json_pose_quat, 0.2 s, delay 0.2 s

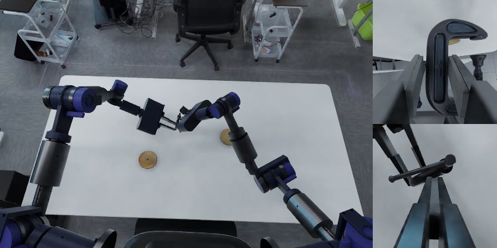R 552 44 183, 31 41 -86, 81 -59 1, 0. L 548 88 111, -13 -87 -48, 97 -21 11, 23. Camera 17 15 1236, 44 1 -90, 5 -100 1
{"right": {"position": [0.552, 0.044, 0.183], "rotation": [0.116, -0.860, -0.437, -0.238], "gripper": 0.000}, "left": {"position": [0.548, 0.088, 0.111], "rotation": [0.356, 0.684, 0.520, -0.367], "gripper": 0.023}}

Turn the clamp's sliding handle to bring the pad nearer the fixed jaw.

{"right": {"position": [0.550, 0.050, 0.184], "rotation": [0.117, -0.859, -0.439, -0.235]}, "left": {"position": [0.550, 0.088, 0.112], "rotation": [0.357, 0.684, 0.520, -0.366], "gripper": 0.000}}
